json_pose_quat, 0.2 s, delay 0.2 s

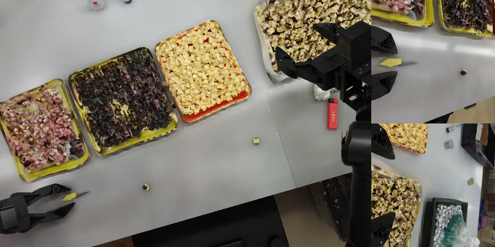R 480 -350 125, 78 19 -59, 24 -97 2, 92. L 263 297 11, 0 -65 -76, -100 1 -1, 31. Camera 284 -79 847, 10 3 -99, -28 -96 -6
{"right": {"position": [0.480, -0.350, 0.125], "rotation": [0.047, -0.885, -0.114, -0.449], "gripper": 0.092}, "left": {"position": [0.263, 0.297, 0.011], "rotation": [0.242, 0.660, -0.668, 0.244], "gripper": 0.031}}

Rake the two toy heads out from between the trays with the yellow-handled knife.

{"left": {"position": [0.263, 0.298, 0.011], "rotation": [0.242, 0.663, -0.666, 0.242], "gripper": 0.026}}
